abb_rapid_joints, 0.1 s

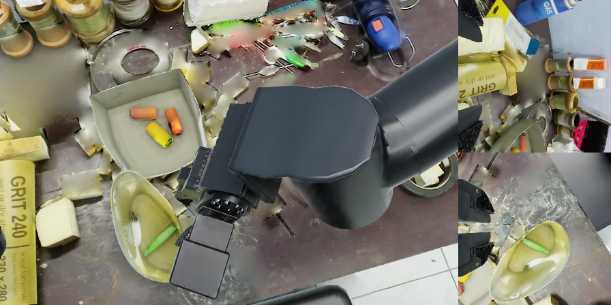R joints -106 -34 110 -140 -15 45 54, 300 -4 132, 6 17 -98, 54 82 18, 13. L joints 19 9 28 -154 -13 72 -55, 374 331 144, 79 -22 -57, -26 -96 0, 82. Camera 167 -3 767, 30 -8 -95, -26 -97 0
T_ROB_R: MoveAbsJ [-105.8,-33.7,109.9,-140.3,-15.1,45.4,53.8], vmax, fine, tool0;
T_ROB_R: g_MoveTo 13.0;
T_ROB_L: MoveAbsJ [18.7,9.2,28.4,-154.3,-12.9,72.3,-55.1], vmax, fine, tool0;
T_ROB_L: g_MoveTo 82.4;

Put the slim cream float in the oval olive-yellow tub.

T_ROB_R: MoveAbsJ [-100.4,-30.4,102.0,-134.1,-22.6,48.6,52.5], vmax, fine, tool0;
T_ROB_R: g_MoveTo 0.0;
